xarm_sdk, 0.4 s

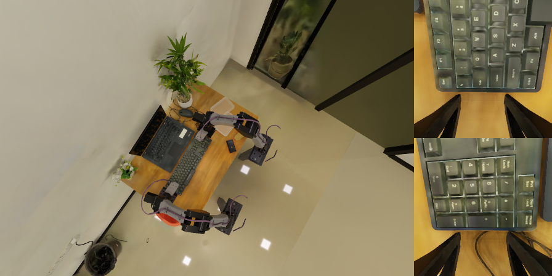R 382 -163 28, -1 28 -96, 100 -8 -3, 55. L 402 291 31, 3 -23 -97, -100 3 -3, 53. Camera 259 74 1307, 8 -17 -98, -89 -46 1
right.set_servo_cartesian([382.1, -162.9, 28.4, -178.0, -16.4, 84.9])
right.set_gripper_position(522)
left.set_servo_cartesian([401.8, 291.1, 31.5, -178.1, -13.1, -92.0])
left.set_gripper_position(503)

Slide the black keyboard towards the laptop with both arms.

right.set_servo_cartesian([379.6, -171.0, 29.1, -178.5, -23.4, 87.2])
right.set_gripper_position(521)
left.set_servo_cartesian([402.3, 301.2, 29.1, -180.8, -23.8, -92.3])
